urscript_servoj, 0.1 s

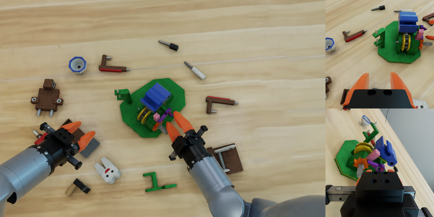R joints 69 131 -28 -78 -43 -31, 318 -36 74, 87 38 -32, 48 -51 71, 31. L joints -40 86 -32 -11 2 1, 297 165 134, 58 -46 -67, -64 -76 -3, 31. Camera 138 1 756, 30 -2 -95, -8 -100 0
servoj([1.2079, 2.2856, -0.4823, -1.3635, -0.7457, -0.5422]) # right
rq_move(168) # right
servoj([-0.6984, 1.4928, -0.5657, -0.1985, 0.0396, 0.0231]) # left
rq_move(167) # left

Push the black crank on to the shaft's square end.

servoj([1.2438, 2.2508, -0.4563, -1.3374, -0.7785, -0.5447]) # right
rq_move(170) # right
servoj([-0.6927, 1.4872, -0.6035, -0.1148, 0.0224, 0.1010]) # left
rq_move(165) # left
